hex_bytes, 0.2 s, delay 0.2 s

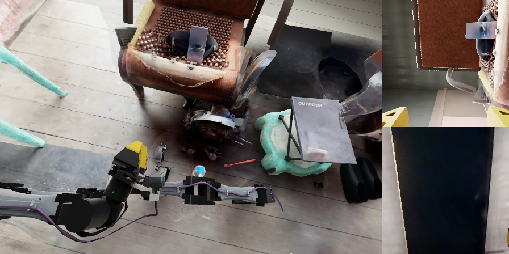R -111 1025 52, 6 98 19, 96 -1 -27, 93. L -102 460 113, 39 -6 92, 1 100 6, 56. Camera 1057, 6 93 36, 100 -7 0

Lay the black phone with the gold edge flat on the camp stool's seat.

8067FF7EE7F38037FD007800800800800800800659
